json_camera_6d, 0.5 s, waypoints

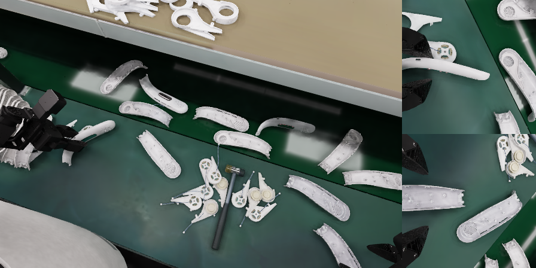R 389 311 605, -15 9 98, 90 -40 17, 85. L -396 21 783, 27 14 95, 67 68 -29, 35. Camera 759, 0 -40 -91
{"right": {"position": [0.389, 0.311, 0.605], "rotation": [-0.413, -0.911, 0.022, 0.898, -0.403, 0.174], "gripper": 0.085}, "left": {"position": [-0.396, 0.021, 0.783], "rotation": [0.692, -0.717, -0.088, 0.671, 0.683, -0.287], "gripper": 0.035}}

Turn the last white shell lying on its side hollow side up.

{"right": {"position": [0.390, 0.311, 0.605], "rotation": [-0.413, -0.910, 0.024, 0.899, -0.403, 0.173], "gripper": 0.085}, "left": {"position": [-0.386, 0.029, 0.779], "rotation": [0.692, -0.716, -0.094, 0.668, 0.684, -0.292], "gripper": 0.000}}
